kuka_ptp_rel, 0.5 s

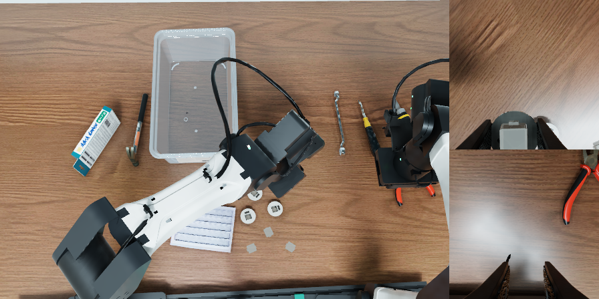R joints -9 86 68 -73 0 -12, 245 -290 142, -1 1 -100, 4 -100 -1, 26. L joints -53 106 79 -38 2 2, 276 -89 120, 25 -33 -91, -79 -61 1, 32. Camera 24 4 926, 34 3 -94, 0 -100 -3

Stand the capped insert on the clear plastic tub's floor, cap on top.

R: GRIP(25.4)
L: PTP_REL {A1 10.73, A2 3.96, A3 10.94, A4 -8.44, A5 -2.48, A6 -5.20}
L: GRIP(29.1)
